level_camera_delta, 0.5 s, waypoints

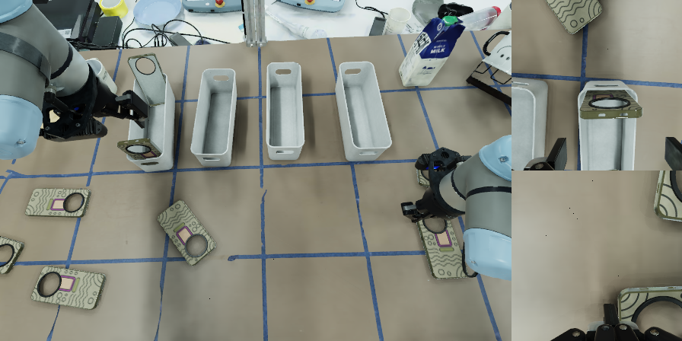R 351 674 176, 0 100 0, 100 0 2, 0. L -306 480 327, -2 99 14, -99 -1 -11, 88. Camera 693, -4 91 42, 100 5 0

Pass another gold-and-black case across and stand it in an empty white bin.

R533468458500499500540 L501480505
